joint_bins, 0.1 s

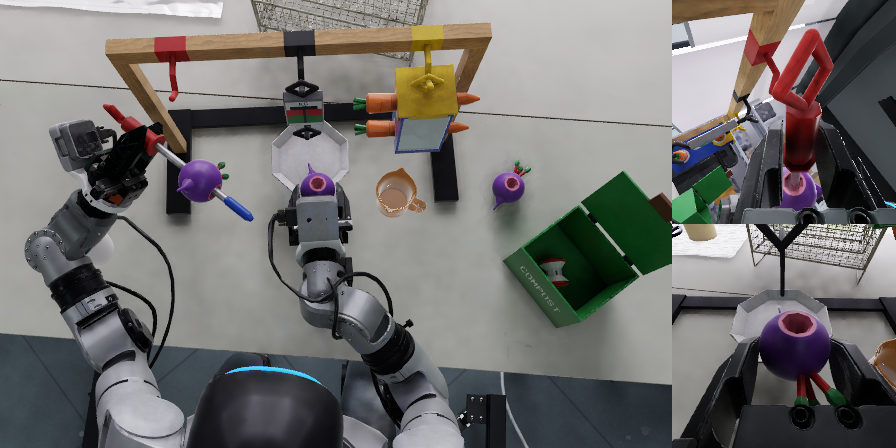R joints -37 -6 32 -22 46 50 -60, 338 7 101, 91 15 -38, 15 -99 -1, 47. L joints -42 31 42 31 -107 80 -22, 334 192 275, 53 -58 62, -54 33 77, 18. Camera 86 -43 927, 24 2 -97, 10 -100 0

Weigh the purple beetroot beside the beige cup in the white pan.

123 131 128 140 125 123 132 10 127 135 131 134 129 126 126 2
